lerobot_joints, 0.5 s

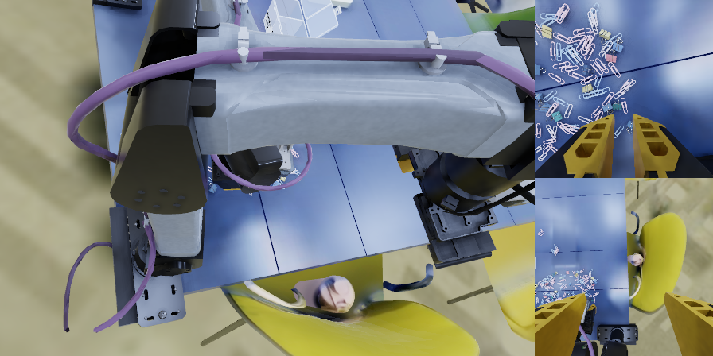R joints -13 77 96 -83 -6 -11, 276 -353 304, 46 1 -89, 0 -100 -2, 93. L joints -79 144 130 -68 -18 -68, 147 -188 46, 33 -7 -94, -18 -98 1, 18. Camera -91 -434 626, 43 34 -84, 90 -22 38
{"right_j1.pos": -12.7, "right_j2.pos": 77.5, "right_j3.pos": 96.5, "right_j4.pos": -82.6, "right_j5.pos": -6.5, "right_j6.pos": -10.7, "right_grip.pos": 100, "left_j1.pos": -79.1, "left_j2.pos": 144.0, "left_j3.pos": 129.8, "left_j4.pos": -68.0, "left_j5.pos": -18.0, "left_j6.pos": -67.5, "left_grip.pos": 20}

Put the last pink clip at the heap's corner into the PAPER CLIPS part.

{"right_j1.pos": -12.7, "right_j2.pos": 77.5, "right_j3.pos": 96.5, "right_j4.pos": -82.6, "right_j5.pos": -6.5, "right_j6.pos": -10.7, "right_grip.pos": 100, "left_j1.pos": -80.2, "left_j2.pos": 147.3, "left_j3.pos": 134.1, "left_j4.pos": -70.5, "left_j5.pos": -19.8, "left_j6.pos": -70.2, "left_grip.pos": 20}
